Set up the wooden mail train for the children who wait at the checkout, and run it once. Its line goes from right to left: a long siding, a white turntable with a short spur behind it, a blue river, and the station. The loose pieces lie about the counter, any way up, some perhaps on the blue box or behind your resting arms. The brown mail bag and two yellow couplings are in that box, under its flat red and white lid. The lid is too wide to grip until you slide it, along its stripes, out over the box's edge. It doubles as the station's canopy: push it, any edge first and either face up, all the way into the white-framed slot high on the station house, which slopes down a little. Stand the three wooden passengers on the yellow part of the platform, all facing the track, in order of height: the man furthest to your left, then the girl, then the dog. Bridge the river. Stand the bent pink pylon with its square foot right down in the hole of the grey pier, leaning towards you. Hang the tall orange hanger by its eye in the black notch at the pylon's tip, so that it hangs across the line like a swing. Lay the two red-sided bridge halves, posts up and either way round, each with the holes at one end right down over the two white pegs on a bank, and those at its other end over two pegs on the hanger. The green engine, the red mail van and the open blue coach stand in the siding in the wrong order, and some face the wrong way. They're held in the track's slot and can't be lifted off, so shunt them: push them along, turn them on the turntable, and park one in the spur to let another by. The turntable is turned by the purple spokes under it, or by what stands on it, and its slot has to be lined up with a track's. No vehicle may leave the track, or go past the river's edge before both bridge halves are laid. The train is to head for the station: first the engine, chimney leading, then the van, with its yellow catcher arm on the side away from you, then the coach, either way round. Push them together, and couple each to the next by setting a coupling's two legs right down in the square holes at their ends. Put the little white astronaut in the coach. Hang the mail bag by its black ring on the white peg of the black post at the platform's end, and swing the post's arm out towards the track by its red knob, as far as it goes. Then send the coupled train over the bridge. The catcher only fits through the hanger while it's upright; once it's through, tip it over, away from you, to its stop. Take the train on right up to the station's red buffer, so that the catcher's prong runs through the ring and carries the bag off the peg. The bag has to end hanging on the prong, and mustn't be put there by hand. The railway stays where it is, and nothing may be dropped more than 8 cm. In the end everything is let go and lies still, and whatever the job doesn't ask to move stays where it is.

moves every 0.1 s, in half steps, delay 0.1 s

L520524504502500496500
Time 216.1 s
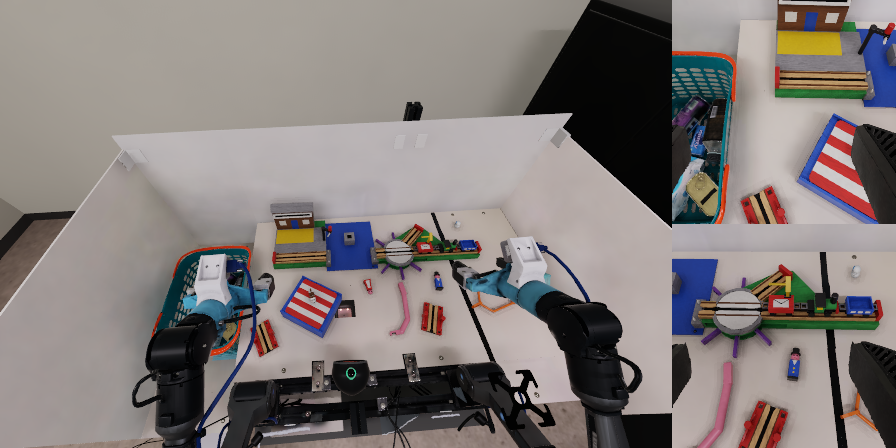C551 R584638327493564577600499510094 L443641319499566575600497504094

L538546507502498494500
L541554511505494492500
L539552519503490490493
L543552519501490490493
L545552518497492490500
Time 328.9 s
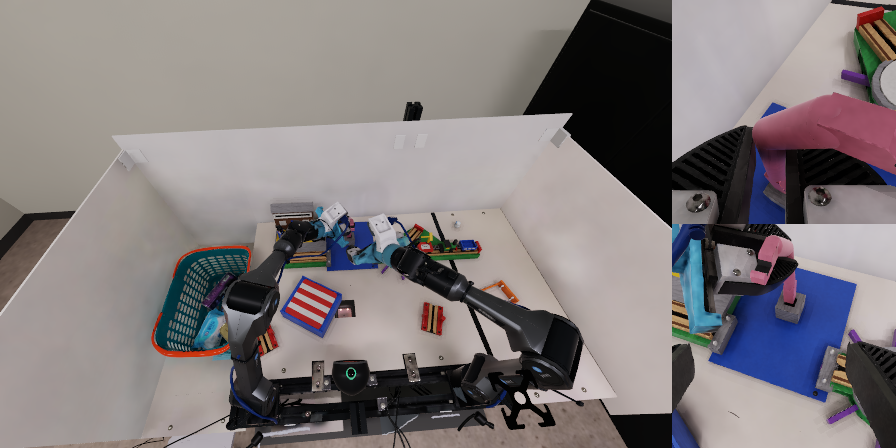C551 R520664360470566569591499541090 L511682394566550556555520419016

L504474498506504498490
L504474498506504498490
L504474498506504498490
L504474498506504498490
L504476498506504498490
L504476500504502498490
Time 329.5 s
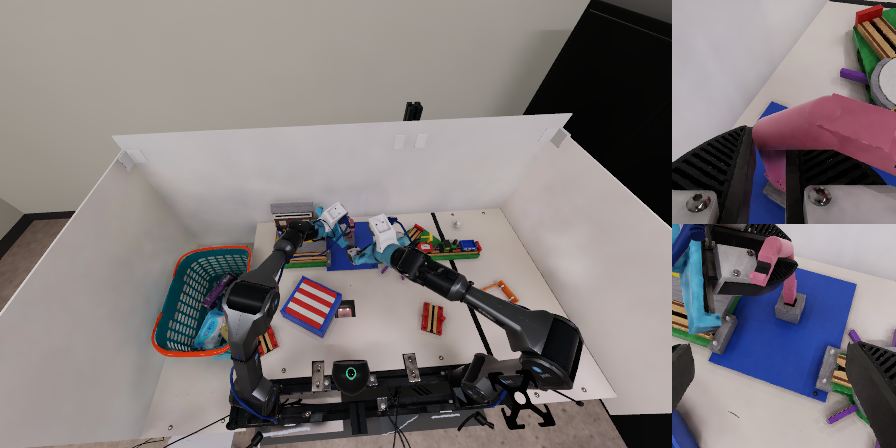C551 R520664360470566569591499541090 L511682394566550556554520418016

L502476500
L502478502
L502478504
L502480504
L502482504
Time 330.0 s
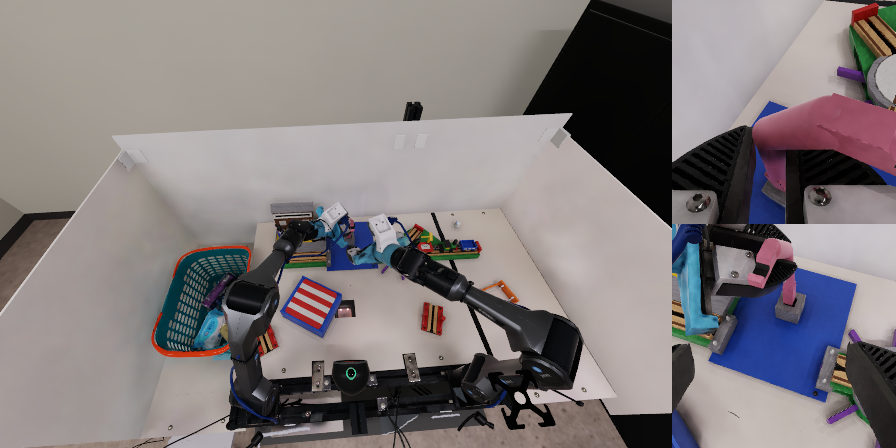C551 R520664360470566569591499541090 L511681393566550555553521418016

L502486502
L502492502
L502496500
hold
hold
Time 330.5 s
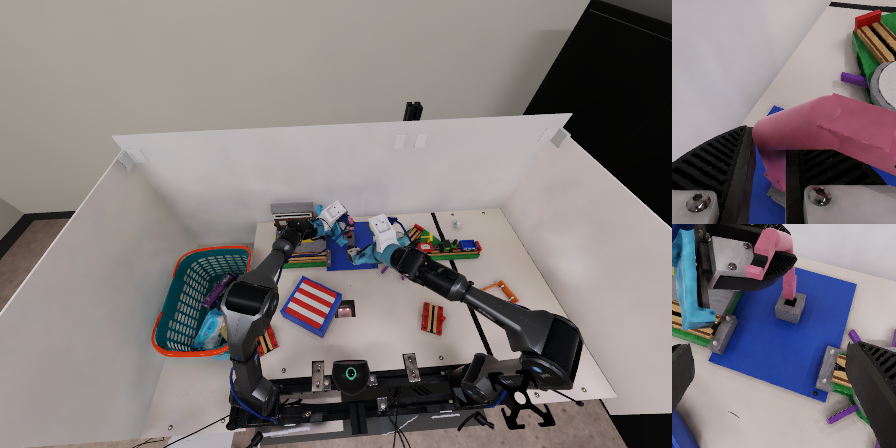C551 R520664360470566569591499541090 L510679394566549556554521418016

hold
L504500496
L508500495
L506508494
L506516494
L502518494
L502518496
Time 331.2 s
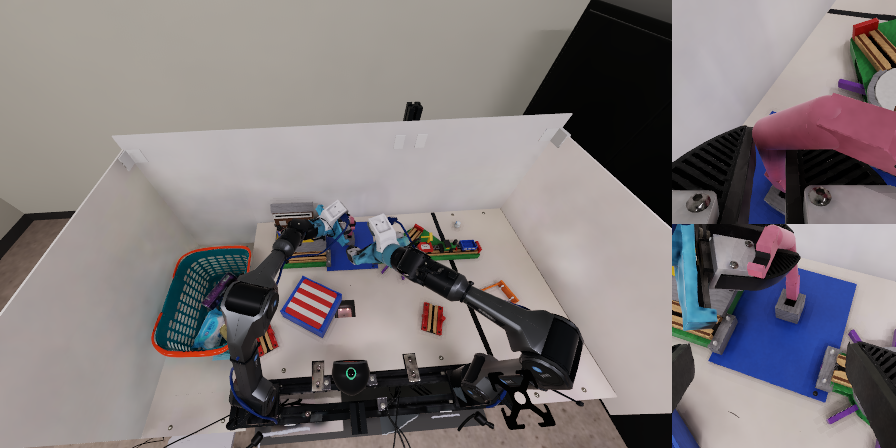C551 R520664360470566569591499541090 L511679393567548556554520418016

L502516496
L500516496
L500516496
L500516496
L500514496
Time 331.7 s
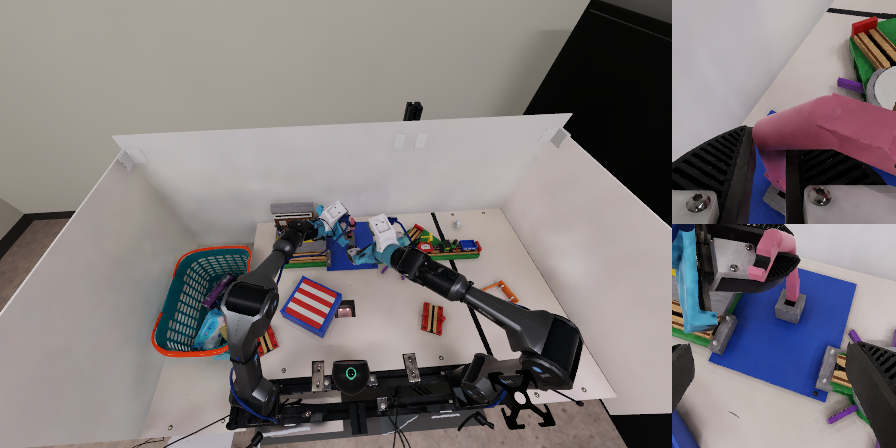C551 R520664360470566569591499541090 L511679393567548556554520418016

L502510498
L500506500
hold
hold
hold
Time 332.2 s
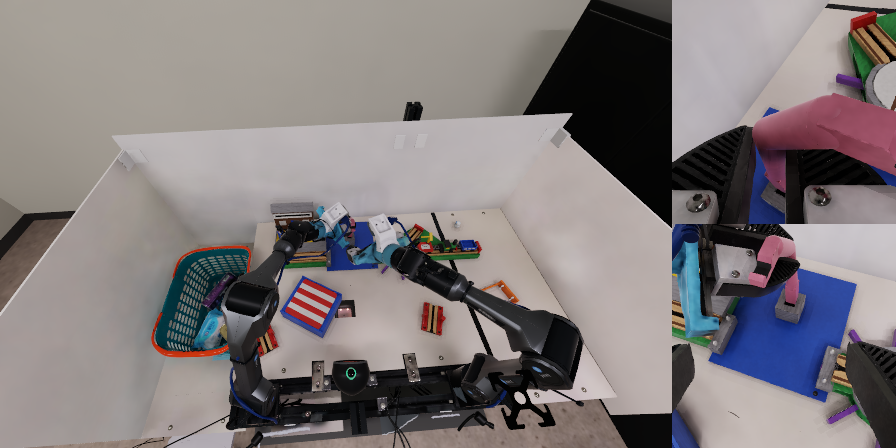C551 R520664360470566569591499541090 L512680393567549556553521418016

hold
hold
L498498504498502502490
L495494508496504506490
L495498510496502504490
L496500504
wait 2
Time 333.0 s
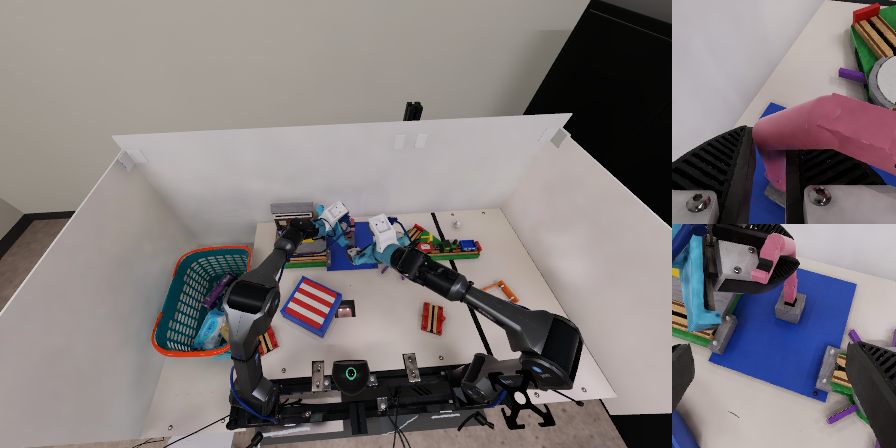C551 R520664360470566569591499541090 L511681394566551555553521418016

hold
hold
hold
hold
hold
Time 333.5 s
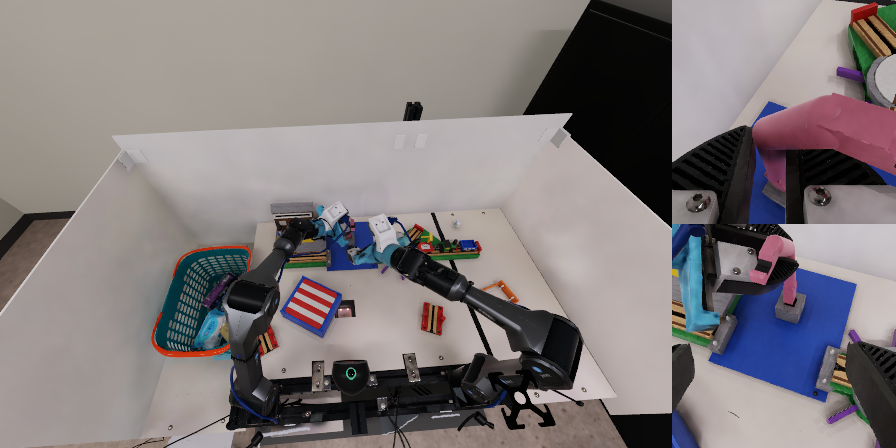C551 R520664360470566569591499541090 L511681394566551554552520417016

L500496502
hold
hold
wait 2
L502494498
L504486496
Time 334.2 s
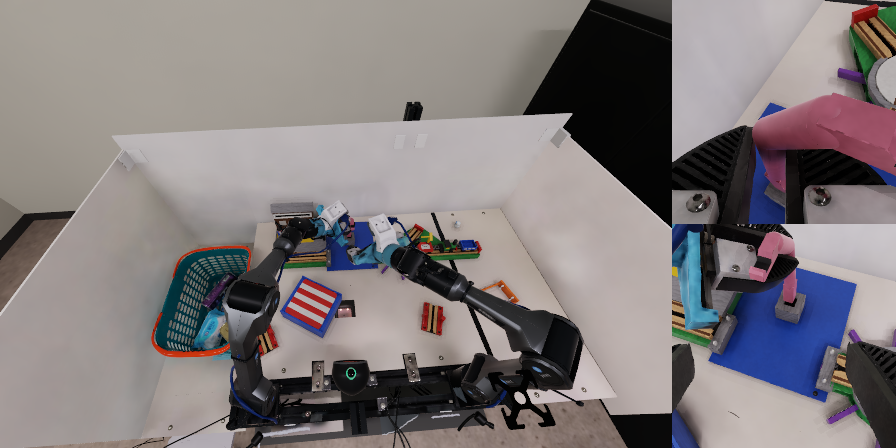C551 R520664360470566569591499541090 L511681394567551554552520417016

L504494496
L506500496
L506500494
L506500494
L506500494
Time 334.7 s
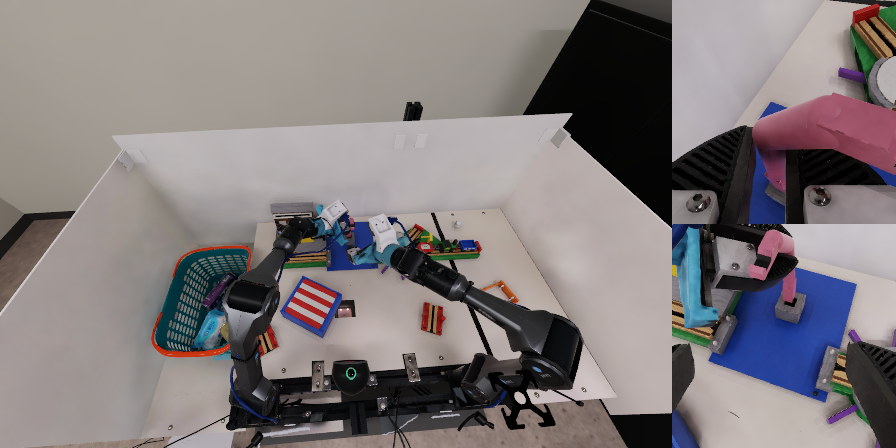C551 R520664360470566569591499541090 L511681394566551554552520417016

L504502494
L504502494
L504502496
L504500496
L502498498
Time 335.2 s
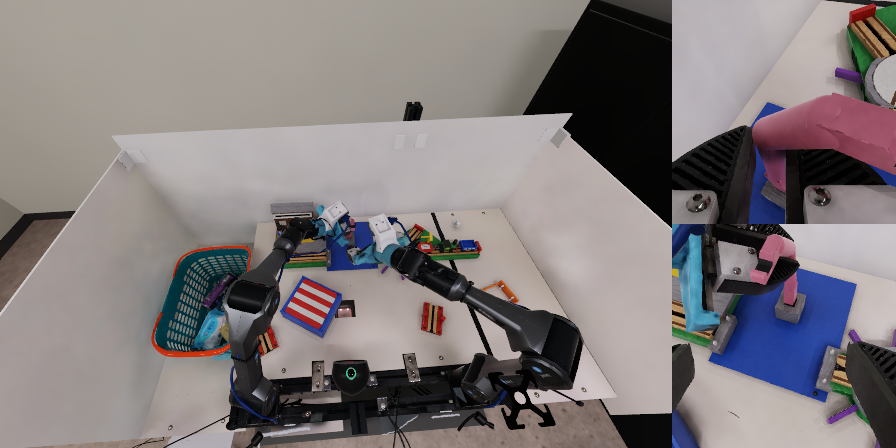C551 R520664360470566569591499541090 L512681393567551554552520417016

hold
L498496502
L498496502
L498496502
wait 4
L496494506
L493486508
L493492508
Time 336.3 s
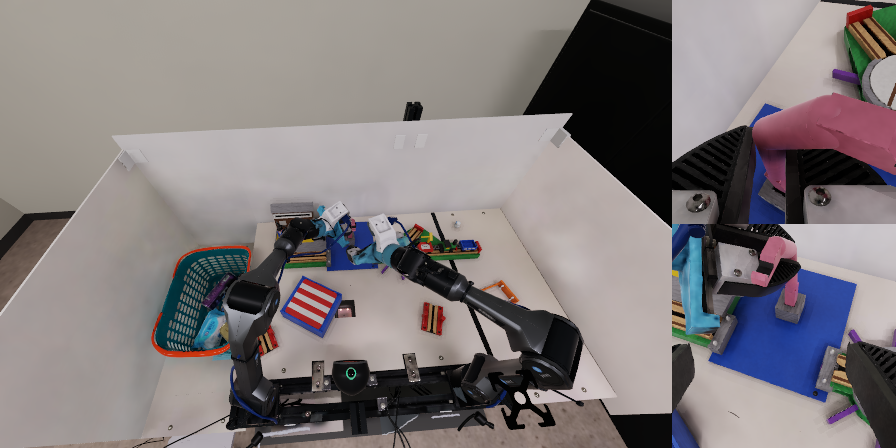C551 R520664360470566569591499541090 L512680393567551554552520417016

L494502506
L496504504
L496504504
L498506502
L498506502
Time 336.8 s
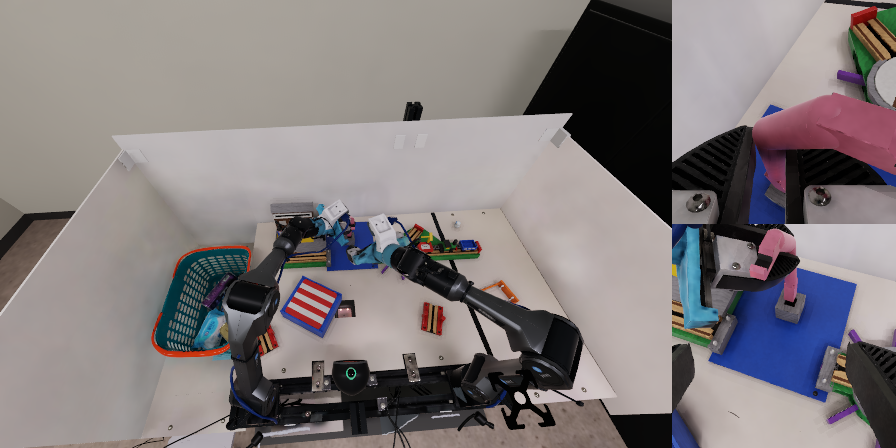C551 R520664360470566569591499541090 L511680394567551554552521417016

L498506502
L498506502
L498506502
L500504500
hold
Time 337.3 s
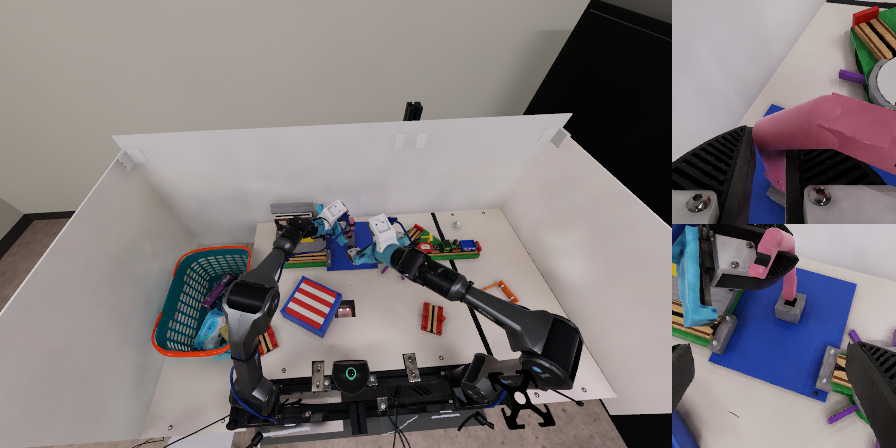C551 R520664360470566569591499541090 L511680394566551555552521417016

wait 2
L502508500
L502512500
L502512498
L500514498
L498516498
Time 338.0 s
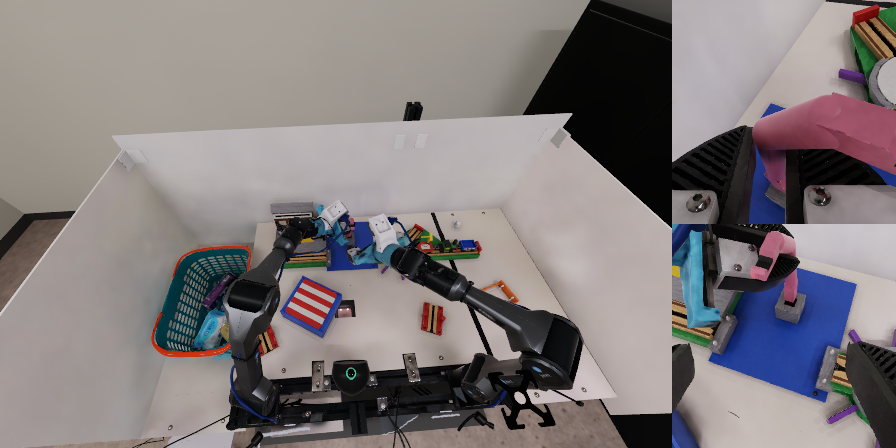C551 R520664360470566569591499541090 L511681394567551554552520417016

L498516500
L498512500
L498510500
L496510500
L496510500
